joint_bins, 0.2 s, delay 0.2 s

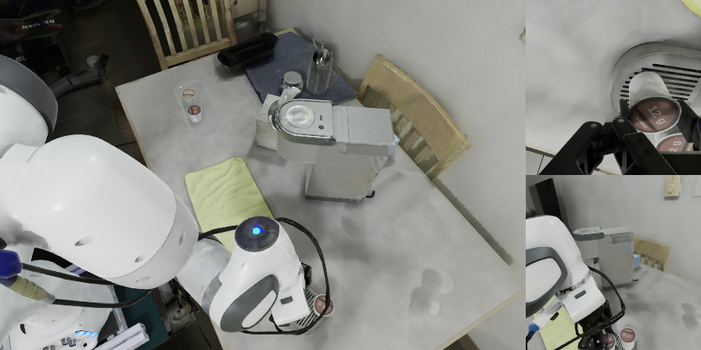R joints -25 15 -9 -144 -50 174 77, 432 -260 76, 14 -27 -95, 88 47 0, 48. Camera 291 -336 888, 27 44 -86, 86 -51 0

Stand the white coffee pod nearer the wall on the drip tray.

128 128 128 128 128 128 128 20
